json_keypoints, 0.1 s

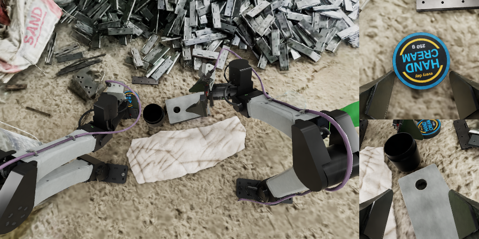R 299 -8 106, -3 97 -25, 97 -3 -22, 87. L 286 260 21, 82 0 -58, -1 -100 -1, 87. Camera 38 -16 718, 28 6 -96, 11 -99 -3
{"right": {"points": [302.6, -124.0, 135.9, 246.8, -6.4, 118.3, 350.9, -9.1, 94.4]}, "left": {"points": [188.3, 260.6, 90.1, 285.7, 206.9, 20.2, 286.5, 313.5, 20.9]}}

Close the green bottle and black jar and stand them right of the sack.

{"right": {"points": [311.0, -89.0, 126.1, 236.7, 18.5, 112.7, 341.8, 36.7, 103.5]}, "left": {"points": [188.3, 260.6, 90.0, 285.6, 206.8, 20.1, 286.5, 313.8, 20.7]}}
